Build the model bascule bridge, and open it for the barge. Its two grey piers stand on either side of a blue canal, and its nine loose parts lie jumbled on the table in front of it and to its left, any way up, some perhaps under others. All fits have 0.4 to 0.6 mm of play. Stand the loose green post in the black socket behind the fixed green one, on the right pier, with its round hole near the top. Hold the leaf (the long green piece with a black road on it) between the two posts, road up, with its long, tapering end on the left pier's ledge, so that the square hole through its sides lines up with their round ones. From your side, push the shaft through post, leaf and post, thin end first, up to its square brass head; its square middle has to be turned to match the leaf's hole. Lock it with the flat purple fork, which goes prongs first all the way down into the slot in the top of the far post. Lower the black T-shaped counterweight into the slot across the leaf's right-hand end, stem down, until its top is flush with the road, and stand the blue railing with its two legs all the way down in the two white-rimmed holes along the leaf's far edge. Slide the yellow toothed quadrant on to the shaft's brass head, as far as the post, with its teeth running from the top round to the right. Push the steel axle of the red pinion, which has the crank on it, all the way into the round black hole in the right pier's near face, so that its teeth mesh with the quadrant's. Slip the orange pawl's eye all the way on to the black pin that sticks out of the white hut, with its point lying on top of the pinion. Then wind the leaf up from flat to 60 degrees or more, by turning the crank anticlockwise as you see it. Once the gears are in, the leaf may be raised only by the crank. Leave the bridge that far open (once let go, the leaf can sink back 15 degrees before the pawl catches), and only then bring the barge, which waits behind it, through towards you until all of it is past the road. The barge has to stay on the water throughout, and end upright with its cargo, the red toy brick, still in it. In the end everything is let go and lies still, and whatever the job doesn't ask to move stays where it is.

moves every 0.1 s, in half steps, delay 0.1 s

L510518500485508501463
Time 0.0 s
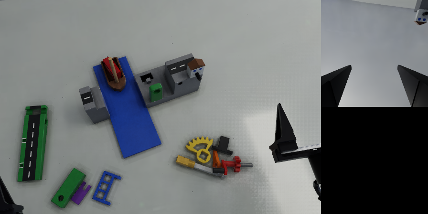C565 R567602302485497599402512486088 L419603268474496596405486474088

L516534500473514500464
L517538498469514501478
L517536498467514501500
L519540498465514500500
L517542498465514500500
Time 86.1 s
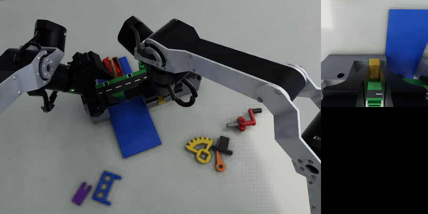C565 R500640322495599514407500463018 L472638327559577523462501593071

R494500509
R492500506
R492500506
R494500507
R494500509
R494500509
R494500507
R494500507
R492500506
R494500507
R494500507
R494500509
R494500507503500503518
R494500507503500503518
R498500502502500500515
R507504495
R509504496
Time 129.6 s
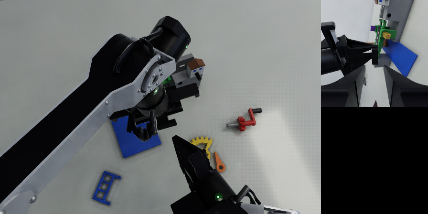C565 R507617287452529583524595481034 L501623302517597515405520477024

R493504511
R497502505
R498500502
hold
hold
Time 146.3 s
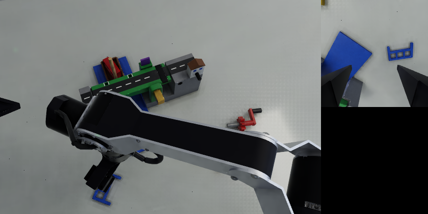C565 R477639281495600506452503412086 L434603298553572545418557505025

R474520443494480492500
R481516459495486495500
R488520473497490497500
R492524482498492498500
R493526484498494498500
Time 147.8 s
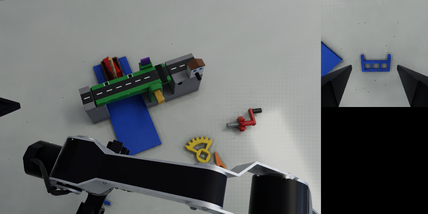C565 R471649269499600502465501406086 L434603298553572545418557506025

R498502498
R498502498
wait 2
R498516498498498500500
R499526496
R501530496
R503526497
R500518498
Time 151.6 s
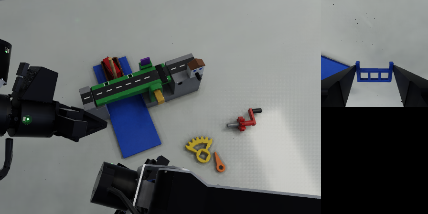C565 R485641264466593513449493414069 L476606291567571520428557540025

R527476514507514522490 L548552507
R523470524508514527490 L529532500
R521466535509518533490 L509512498
R518462547510520537490
R514464555510520535490
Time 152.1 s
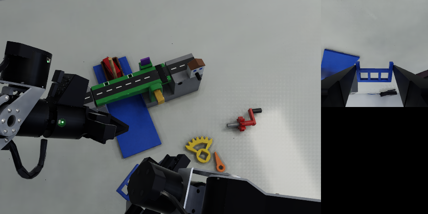C565 R489635270446581524442484420069 L482613292567572517429557540025

R507466561509520533490
R503470560508516528490
R501476549507512524490
R499480541504510517490
R499484533503508513490
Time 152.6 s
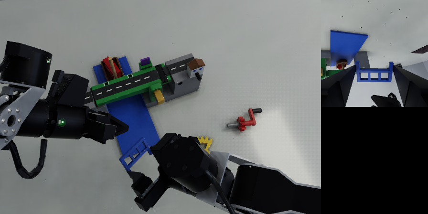C565 R489628282433565535437475426069 L482613292567572517428557540025

R497486530503508513490
R499492524502506511490
R499494520501504506490
R500496518501504504490
R500494518503504507490
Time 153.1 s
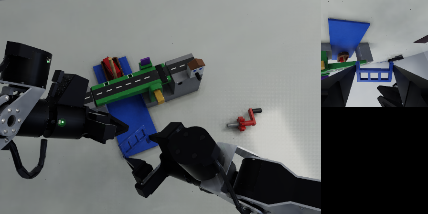C565 R488625287429559539437472428069 L482613292567572517428557540025

R498494518503504507490
R500496516501504504490
R502500511
R503500507
R501500504
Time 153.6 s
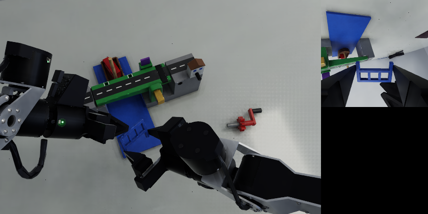C565 R488624289427555541437471428069 L482613292567572517428557540025

R501500504
R501500504
R503500505
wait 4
L507512504
L513520505
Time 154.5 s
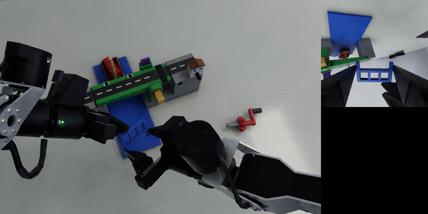C565 R488624289428556541437470429069 L482613293567572518428557540025

L516522504
L514522501498500500500
L510516500
L508514500
L510512500
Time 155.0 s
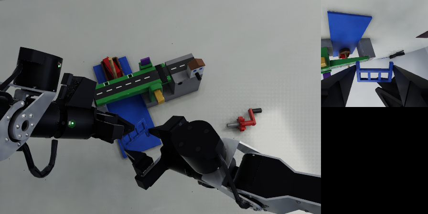C565 R488624289428556541437470429069 L485617294567571519428557540025

L512514501
L512514501
L508510500
L504506499500500500475
L502502498500500500475
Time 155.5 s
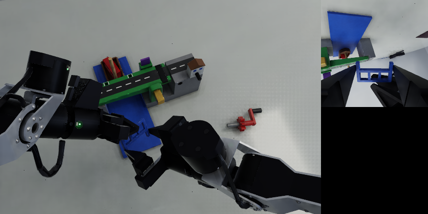C565 R488624290428556541437470429069 L486619294567571519428557539011

L502502498500500500489
L502502498500500500494
L502502498500500500494
L502500498500500500494
hold
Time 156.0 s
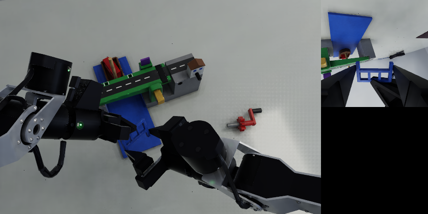C565 R488625289428556541436471429069 L486620294567572519428557539006

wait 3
R500500500500500500515
R498500500500500500515
R500500500500500500513
hold
hold
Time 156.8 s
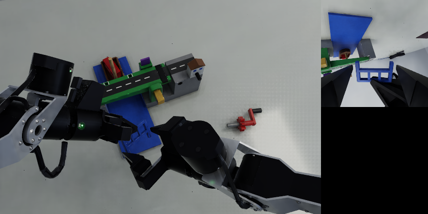C565 R488625289428556541436471429083 L487620294567572519428557539006

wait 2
R521484488
R545468475
R547460476
R556470488 L496500509504504501494
R568482499 L492498519506508501494
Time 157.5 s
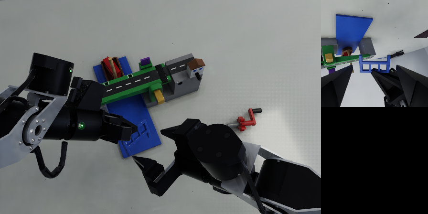C565 R496619286428556541437470428083 L487620294567572519428557541006

R570490506 L491498523506506501494
R570494510 L488496536510508500494
R575496513 L485494546516516500494
R578498516 L482494551518516500494
R549498511 L478494563520518501494
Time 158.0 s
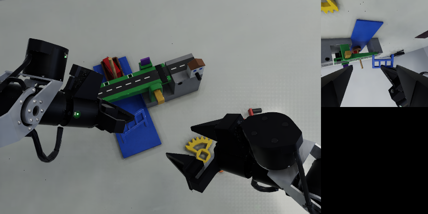C565 R513618288428556540437470428083 L484619302569570519434550556006

R519500506 L478494571523522499494
L482496551515512499494
L482498551515514499494
L480496561520522501494
L484492554516512500494
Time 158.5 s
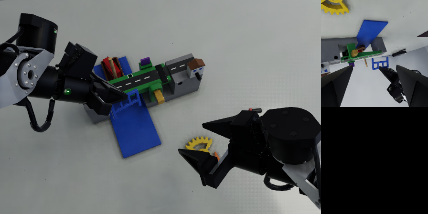C565 R516618289428556541436470429083 L480617316572566518446538575006

L482496553515512499494
L481494557520520501494
L485494550516514500494
L484500545512510501494
L486498542514514501494
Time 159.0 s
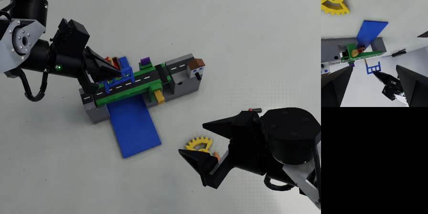C565 R516618289428556541436470429083 L477616327574564518456527586006

L486498544515514499494
L486500534509508498494
L491510521
L496516509502502500494
L499518506
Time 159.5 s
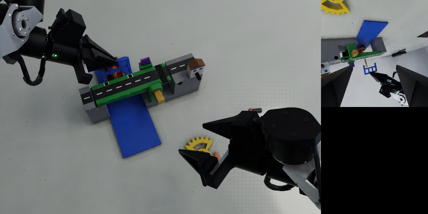C565 R516618289428556541436470429083 L475618333576563517462521590006

L499516506
L497516505502502500494
L497516505
L497518505
L497512503
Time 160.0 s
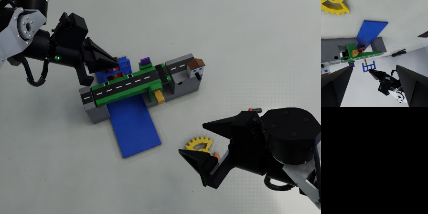C565 R516618289428556541436470429083 L475621334576563517463520591006

L498506502
hold
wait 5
L500506500503502497494
L498514500503504495494
L496518499
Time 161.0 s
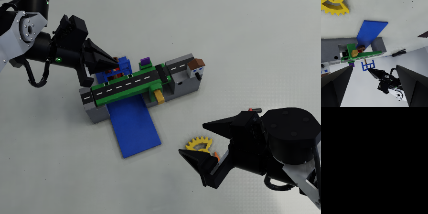C565 R516618289428556541436470429083 L474623334577561517465519592007

L498518500
L502514500
L504512499498500502494
L498510498
L494508499
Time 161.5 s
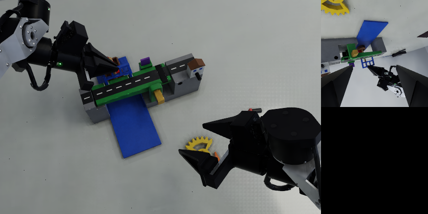C565 R516618289428556541436470429083 L474626334578561516466519592007

L498506500502500502494
L502506500503498503494
L508506494513496507494
L511506488520496511494
L506506481520498513494
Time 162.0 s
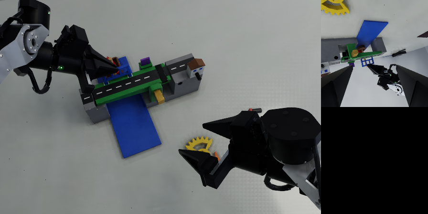C565 R516618289428556541436470429083 L474627335575562523463510592007

L504504480514500509494
L502500484507500504494
L498504491500502502494
L493506494496506501494
L495506497496506501494
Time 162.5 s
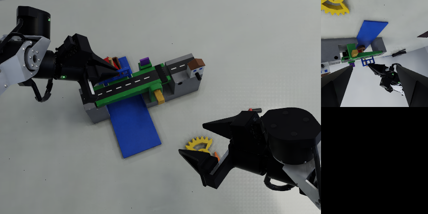C565 R516618289428556541436470429083 L474627333573563527465500594006

L500506498494502501494
L505506497496498499494
L507508497500496500494
L507508495
L505502495
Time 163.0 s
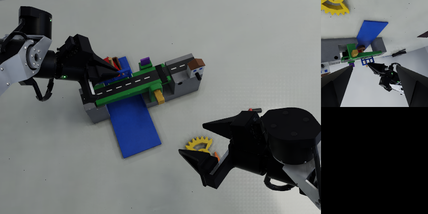C565 R516618289428556541436470429083 L474629333573563527464501593006

L501498496
L500498498
hold
L500494500
L500492502499502504494
L500498500
L500508498
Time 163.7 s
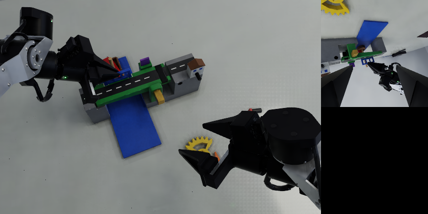C565 R516618289428556541436470429083 L474629333572564527464501593006

L500514498
L500514498
L500510498
L500506498
L500504498
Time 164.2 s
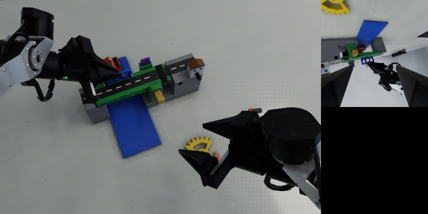C565 R516618289428556541436470429083 L474629333572564527464500593006

L500504498
L500504498
L500504498
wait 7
L500502498498500500519
L500502500500500500519
L500502500500500500514
L499492504
L499490504
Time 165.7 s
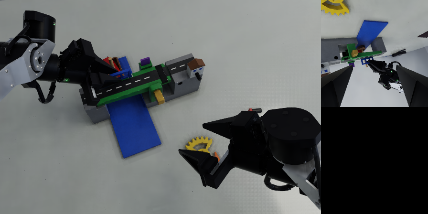C565 R516618289428556541436470429083 L474631333572564526465502594024

L499492504
L500494502
R521498505490506500460 L479478493
R545496510480510499460 L456462486
R546492515482512498460 L451456489
R551488520482514500479 L477458474499492504540
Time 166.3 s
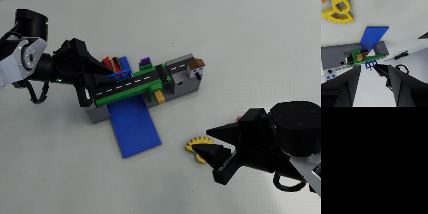C565 R522619290431561538433464435039 L469627330572565525465502594024

R561490520474514498492 L509464451494492509540
R565490523474516496500 L537472435493496511540
R554490523478516499500 L552482434493498511529
R549494519480514499500 L553492438493496511517
R549496517478512497500 L556498443495496513506
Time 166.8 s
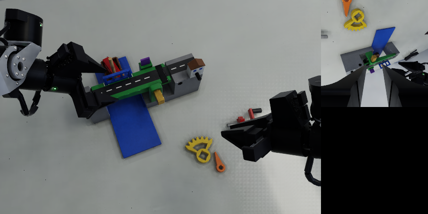C565 R536617293435569532427453450031 L474622318564572526459504591086

R551496518476514497500 L558502443495496515500
R547496519478514497500 L557502447493496513500
R545496516478512497500 L559512456493496515500
R547496517478512499500 L562522463492494517500
R547498517478512499500 L565526466490496516500
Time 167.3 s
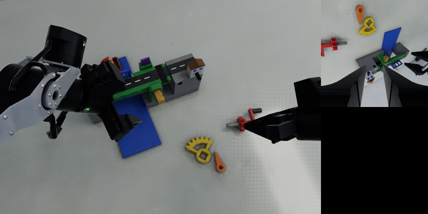C565 R548616296440576524421447468031 L489625307550583524452504587087

R547498517478512499500 L565532468490496516500
R547498517476512499500 L564534469490494518500
R547496517478512499500 L566536470490496518500
R530498513486508499500 L568536470490496518500
R513500507494504499500 L566536472489494520500
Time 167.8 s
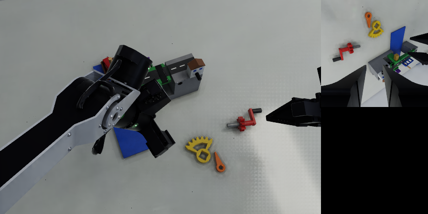C565 R557615299441579517419444482031 L502632301537591521446503584087

L564536471490494518500
L566534472490494518500
L564534471490494518500
L559530474490496516500
L543522483493498511500
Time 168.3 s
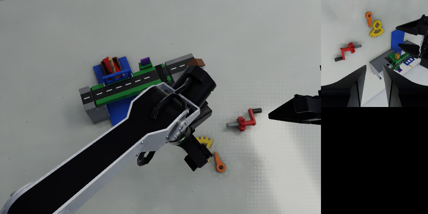C565 R557615299442580517419444483031 L516639294521597514440501580087

L528524492496498507500
L519526496497498505500
L515528497
L513524497499498504500
L511518496
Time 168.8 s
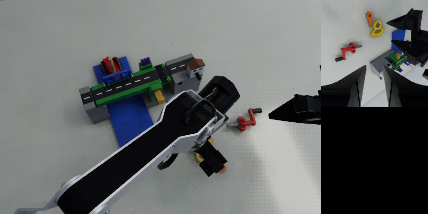C565 R558615299442580516419444483031 L520645292516598512439501579087

L511514496500498502500
L511514498
L511514498500500502500
L511514498
L508510500
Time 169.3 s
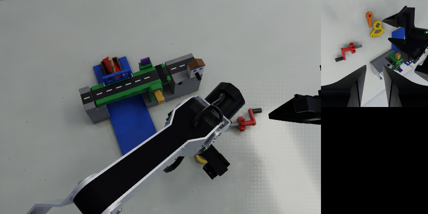C565 R558615299442580516419444483031 L522648292514598511439500579087

L506504501
L503500503
hold
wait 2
L506512501500498500500
L507524504
